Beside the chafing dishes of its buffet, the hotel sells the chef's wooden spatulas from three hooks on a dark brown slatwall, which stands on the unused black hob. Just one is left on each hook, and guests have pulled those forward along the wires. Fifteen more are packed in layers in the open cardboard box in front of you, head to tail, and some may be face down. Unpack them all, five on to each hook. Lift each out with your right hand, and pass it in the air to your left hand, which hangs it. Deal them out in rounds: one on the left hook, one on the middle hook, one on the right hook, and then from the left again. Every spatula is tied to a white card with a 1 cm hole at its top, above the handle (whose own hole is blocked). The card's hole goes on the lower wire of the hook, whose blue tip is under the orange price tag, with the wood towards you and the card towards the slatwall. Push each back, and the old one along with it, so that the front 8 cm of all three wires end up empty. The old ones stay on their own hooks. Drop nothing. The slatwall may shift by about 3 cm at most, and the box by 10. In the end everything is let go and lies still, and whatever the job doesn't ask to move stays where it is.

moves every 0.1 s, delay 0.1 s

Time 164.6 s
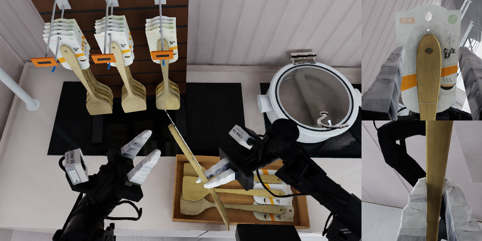C565 R513646282411491456457545578017 L489609292564448556536456418049

hold
L507501503500498500500
L514502506500497500500
L519501506
L520498506498503500500
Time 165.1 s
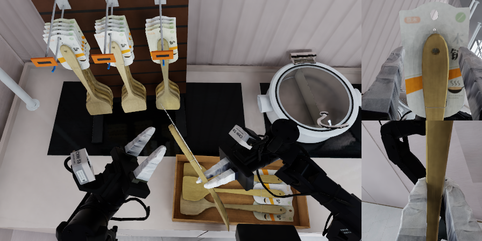C565 R513646282411491456457545579017 L492609294562448559540457419049

L516498508498502500492
L514500508498502500492
L509500506499501500495
L506501504
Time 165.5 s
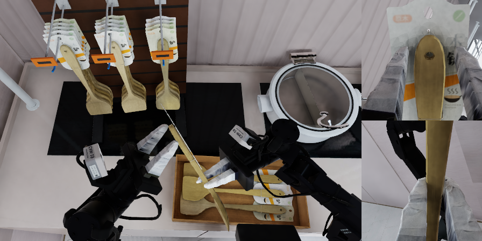C565 R513646282411491456457545579017 L497608295563448558539456419043

L503501503500500500460
L502501502500500500460
L501501502499500500473
L501501502499500500476
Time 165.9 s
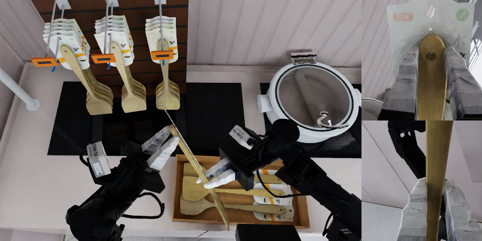C565 R513646282411491456457544579017 L498608296563448558539456419024

L501501501500500500476
L501501501500500500476
hold
hold
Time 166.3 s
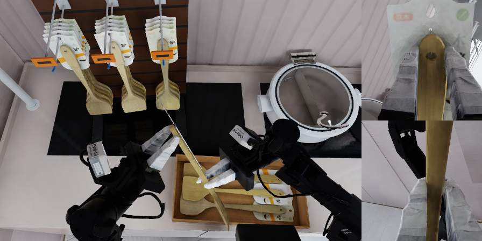C565 R513646282411491456457544579017 L498607296563448558539456419024

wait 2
R500501500500500499534
R500500500500500499534
R500499500500500500526
R500499500500500500506
hold
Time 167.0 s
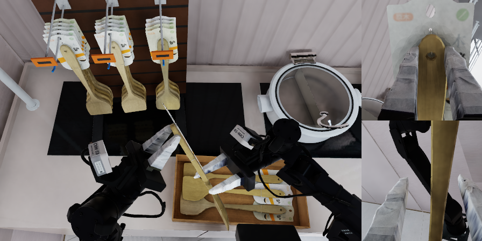C565 R513645282411491456457545579050 L498608296563449558539456419024

hold
hold
R503502501
R507503503
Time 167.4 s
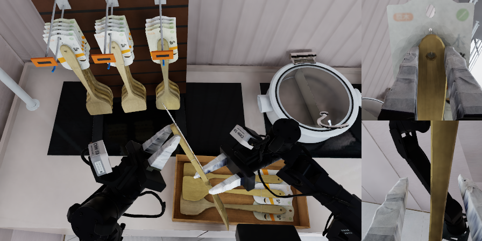C565 R513646282411492456457545578050 L498608296563449558539456419024

R517508508501501500500 L499502503500498500490
R526511512502503500500 L498504506500496501490
R538514520507513495500 L494517522500484505490
R545516525512520491500 L489529536501472510490
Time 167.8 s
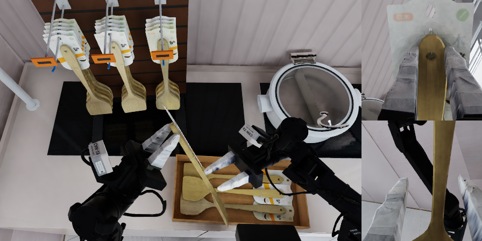C565 R522651286408496462463541584050 L496610300557449564550459423024

R548521520511520486500 L489537544500467513490
R546527514510518483500 L488537547500465515490
R543541508508515477540 L490534548499463516490
R542549504508512473540 L491532549499461517490
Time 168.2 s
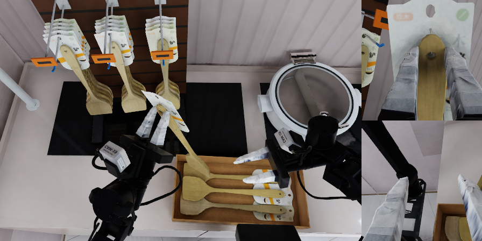C565 R540662293403523489496528596064 L489622317524456586590477463024

R542545500514506471536 L503531542498467516490
R542537499521500470517 L512531536497471515490
R533521499520497477507 L517526536496481511490
R525511499516495483500 L519522539496489507490
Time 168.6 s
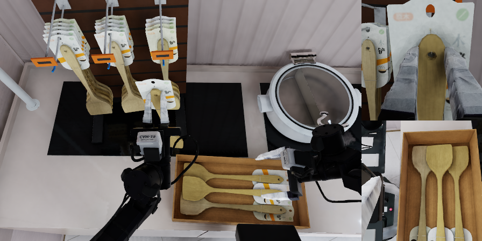C565 R554678293419558501506506600100 L488630329495458591600495503024

R514504500509497491500 L510513533498494504490
R504500500 L504508527
L499503515
L498500506
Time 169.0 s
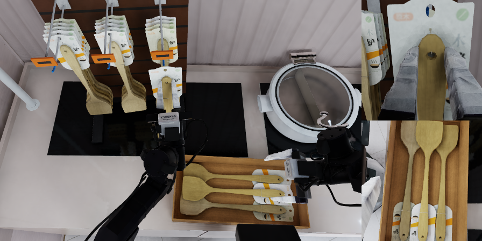C565 R559679292426567505501493600100 L492635340491461592599501510024

L499499502
L499498501
L499498500
hold
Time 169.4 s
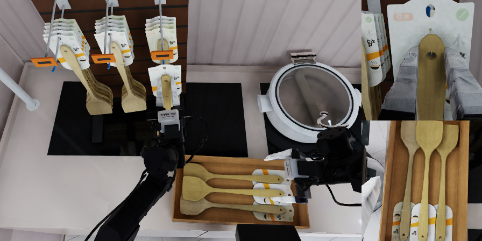C565 R559679292426567505501494600100 L492635341491461592599501510024

hold
hold
R496511505499501497488 L500500501
R492522508498501495488 L500500503
R481546513496501489481 L499500504
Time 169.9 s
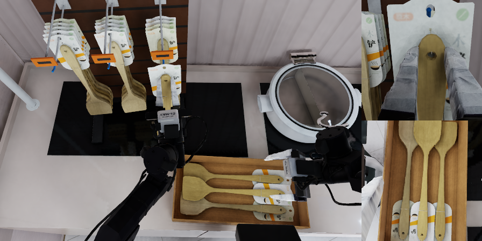C565 R558682294428569506503494600090 L492635341491460591599500510024

R474566515494502483487 L499500505
R471582511493501479482 L500501505
R472590506494500478487 L500501505
R477585499496499479481 L500502505
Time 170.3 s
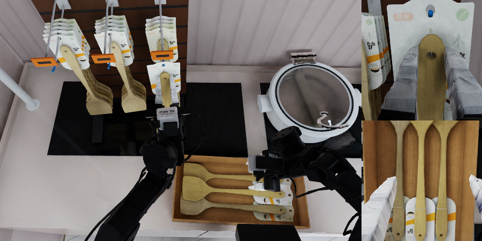C565 R550707300446584505506498600069 L491634342491460591599500510024

R482580494497499480487 L499502505
R488564491498499484481 L500503505
R492551491499499487487 L500503505
R496533494500499492494 L500502504
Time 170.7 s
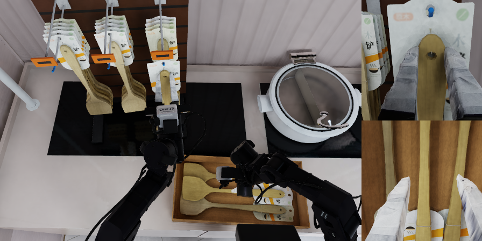C565 R544737299470595501507501600044 L491635344491460591599500510024

R497524495500499495500 L500501502
R499514497500499497500
R498507497
R498503498
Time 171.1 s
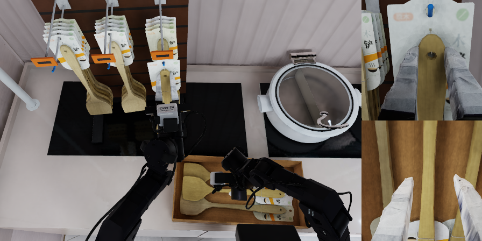C565 R544745298477597501506500600041 L491636345491461591599501511024

R499501499
hold
hold
hold
hold
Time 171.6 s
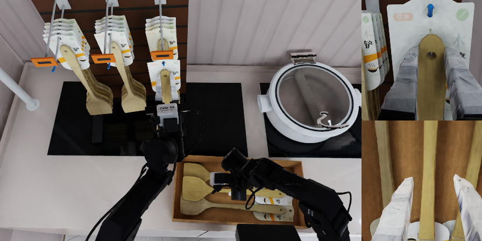C565 R544745298477597501506500600041 L491635345491460591599501511024

hold
hold
R499508499 L500503502500500500507
R499515498 L499505505
R500521497 L499506508500500500518
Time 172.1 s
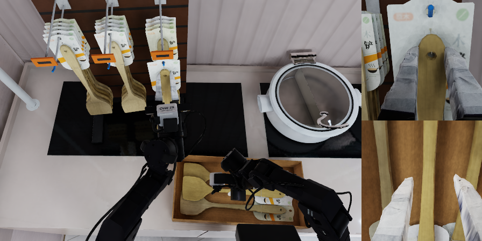C565 R543747298476597502506500600041 L491635345491460591599500510025

R500525497 L499506511499500500518
R500522498 L497505521499500500511
R501517499 L496504531500500501500
R500509500500500499490 L494505540504499502500
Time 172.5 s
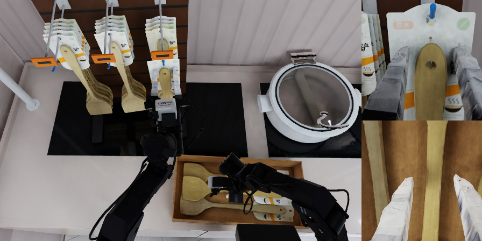C565 R543755297476597501506500600041 L491635349491458590600499509041

R501504500500500499490 L494507546507499502500
R500501500500500500464 L495510547508498502500
R500500500500500500468 L496511545508498503500
R500500500500500500484 L497513536505499502500
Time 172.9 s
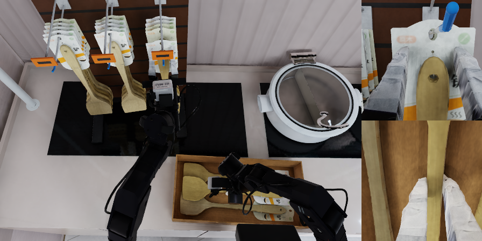C565 R543756297477597501506500600016 L489632363491446584600498509041

R500500500500500500486 L497513529
R500500500500500500486 L499511519
R500500500500500500486 L500510512
R500495500 L501508496496500501500
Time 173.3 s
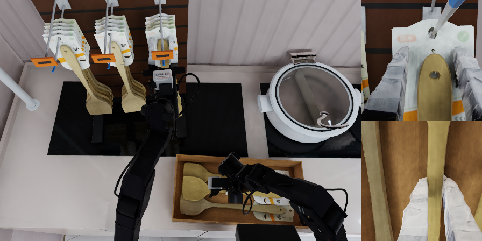C565 R543756297477597501506500600015 L488633371491442581599498510041

R500490500 L502508484495500501500
R501479500 L505504458492500500508
R499469501 L508493434491500498508
R497459503 L509483420492502498505
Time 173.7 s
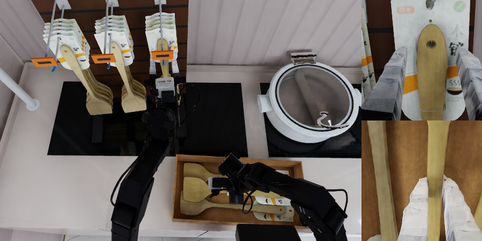C565 R544751297479598500505502600015 L490640361491454588599501511048

R497455502 L507478417493502498500
R498458502 L503480433495501498500
R498461502 L503485451497502498500
R498471502 L501492474
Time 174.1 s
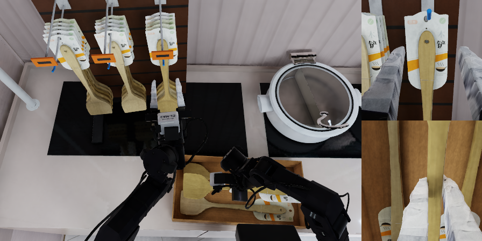C565 R543738297478598500505501600015 L492634338490460591599500511049

R498480502 L501499491
R499490501 L501502499
R499497501 L501503500
L501503500
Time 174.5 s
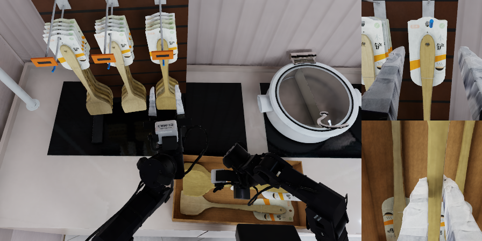C565 R543730297477597501505500600015 L491632334491460591600499510049

L501503500
L501503501
hold
hold
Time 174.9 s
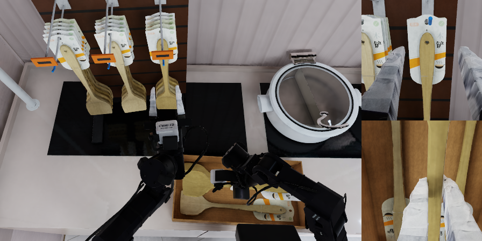C565 R543731297477597501505500600015 L492633334491461592600500510049

hold
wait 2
R497493503502504503490 L499501499500500497500
R495487507504507505490 L498502499500500495500
R489471516509514511490 L496505499500500491500
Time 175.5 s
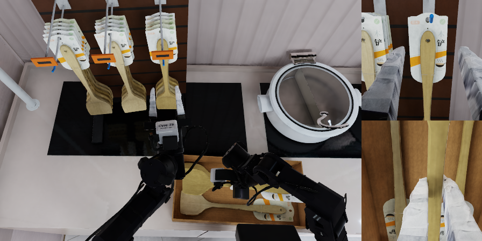C565 R542730298476597503509499600015 L491634334490462592599498510049

R485461522513520515490 L494506498500499487500
R482447528515524521490 L493508497500499483500
R482439530516527524490 L493508496501500480500
R483435533515529528490 L494509496502500480500
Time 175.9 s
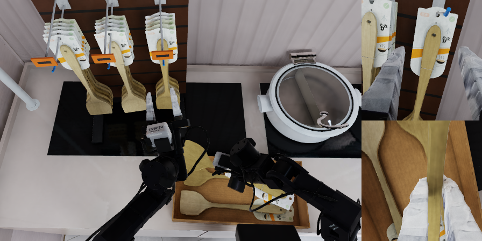C565 R537713308461587530542488590015 L488636333480465592597477512049

R483433533515528531490 L494509495502501479500
R486433534515528532490 L496509495503502478500
R487436534513527533490 L496508495504502478500
R488445534512527534490 L497507494505502477500
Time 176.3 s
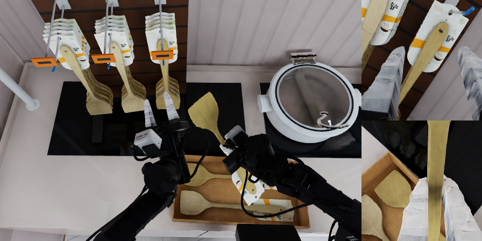C565 R531687322451557566579498561015 L485640331471471591584447510049

R489448535513527535490 L497506493505503477500
R489459531512526536490 L500506493506504477500
R489469529511525536490 L500506492506505477500
R492476522511524536490 L501507490507505477500
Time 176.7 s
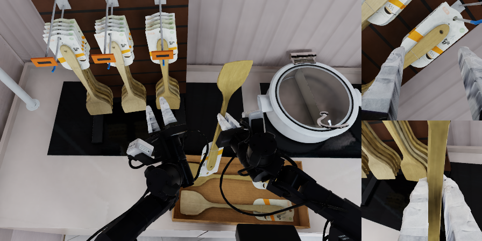C565 R528664337467515593588540525015 L485644329466476591558418500049

R494481516510523538490 L500508487506505477500
R499483505509520540490 L501512486505505477500
R504483498509517542490 L500513485505504478500
R509485491508515543490 L500515486504504480500
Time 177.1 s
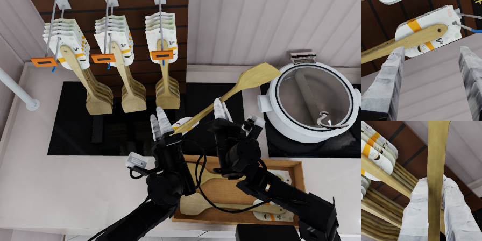C565 R528659341497492600559580508015 L485649324463482591527404492049

R512488487508513543490 L500517488503503481500
R510494485507510538490 L499515493502502484500
R509498486505508533490 L499513499501502486500
R505499491503504520490 L498507504500501492500
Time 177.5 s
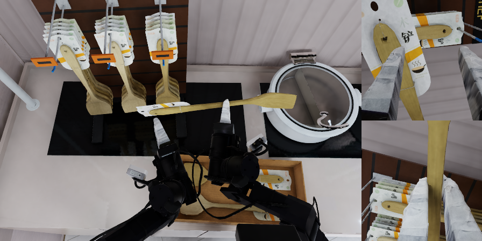C565 R533656336520487597510599511015 L485656322463489592502401488049

R502498495502501509490 L497502507
R503498499501500504490 L497498505
R502498500 L498498503
R501498500 L499498501
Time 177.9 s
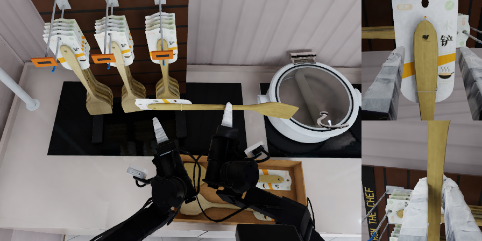C565 R534655335522488597501599512015 L484657323463490592500401489049

hold
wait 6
L497501510500500499500
L493502519
L493501521
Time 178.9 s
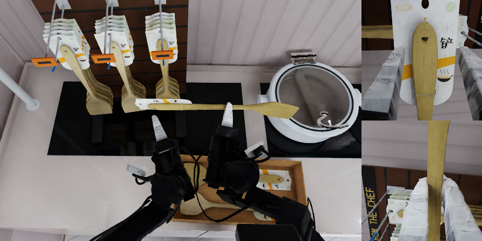C565 R533655335522488597501599512015 L484656325464490593498401488049

L496501520499498501500
L499501517500498500492
L500502514499499500492
L501502510499500501495
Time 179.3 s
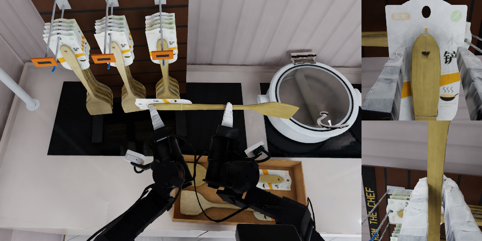C565 R533655335522488597501599512015 L482656332462490592497401488045

L500501506
L501502503500500500460
L501502502499500500460
L501501501499500501473
